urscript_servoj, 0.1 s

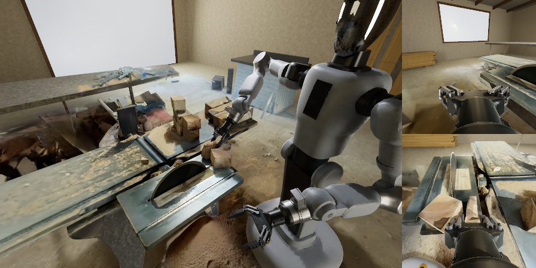R joints -145 9 68 126 73 -13 16, 388 -322 52, 68 20 -71, 29 -96 0, 46. L joints 84 -77 -34 -117 -11 25 5, 546 220 117, 96 -15 -24, -16 -99 -2, 102. Camera 761 528 720, -28 -80 -53, -94 33 0
servoj([-2.5322, 0.1543, 1.1805, 2.2018, 1.2820, -0.2349, 0.2769]) # right
rq_move(140) # right
servoj([1.4713, -1.3479, -0.5938, -2.0336, -0.1862, 0.4404, 0.0901]) # left
rq_move(0) # left

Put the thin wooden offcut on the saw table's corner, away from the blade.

servoj([-2.5316, 0.1509, 1.1777, 2.2051, 1.2846, -0.2321, 0.2819]) # right
rq_move(255) # right
